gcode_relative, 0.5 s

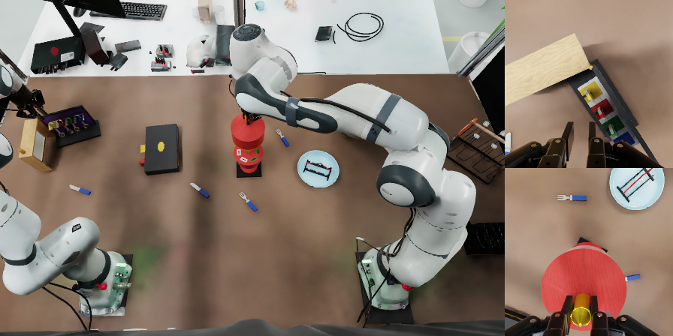R 443 -20 372, 0 0 -100, -87 -49 0, 23. L 587 831 212, 1 0 -100, 97 -23 1, 20. Camera -150 -28 1208, 44 -1 -90, -1 -100 0

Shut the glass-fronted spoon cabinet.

T1 G91 G1 X0.0 Y0.0 Z0.0 A0.0 B0.0 C0.0 S0.0
T2 G91 G1 X-47.5 Y22.4 Z9.7 A-0.1 B0.0 C-40.3 S19.1
